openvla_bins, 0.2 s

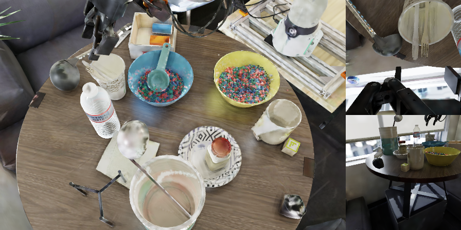R -186 -155 632, -50 54 67, 35 84 -42, 64. Camera 679, 0 -47 -89

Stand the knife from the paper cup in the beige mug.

125 128 128 125 126 130 200
